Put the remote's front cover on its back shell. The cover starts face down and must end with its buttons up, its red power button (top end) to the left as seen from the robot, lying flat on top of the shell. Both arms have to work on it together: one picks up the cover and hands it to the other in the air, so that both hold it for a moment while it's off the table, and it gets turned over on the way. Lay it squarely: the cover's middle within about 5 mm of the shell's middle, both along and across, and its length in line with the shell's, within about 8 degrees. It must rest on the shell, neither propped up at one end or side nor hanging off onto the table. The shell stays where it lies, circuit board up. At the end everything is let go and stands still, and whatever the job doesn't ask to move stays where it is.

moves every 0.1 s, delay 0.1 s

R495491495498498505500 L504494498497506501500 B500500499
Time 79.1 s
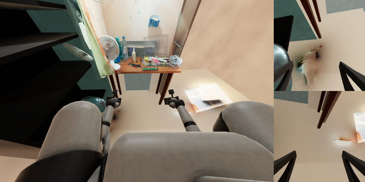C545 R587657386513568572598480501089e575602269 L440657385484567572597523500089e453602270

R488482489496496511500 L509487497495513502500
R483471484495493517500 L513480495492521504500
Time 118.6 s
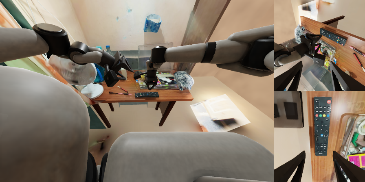C544 R521591356499600501496499600053e582515301 L490552334567570526428570497054e416507251

hold
hold
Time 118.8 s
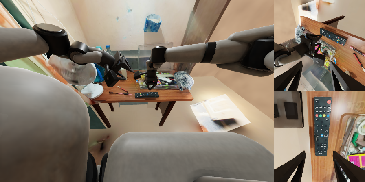C544 R521591356499600501496499600053e582515301 L490552334567570526428570497054e416507251

hold
hold
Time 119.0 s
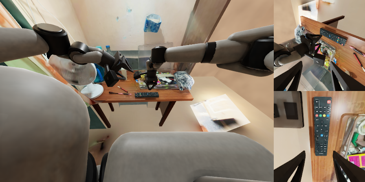C544 R521591356499600501496499600053e582515301 L490552334567570526428570497054e416507251

done
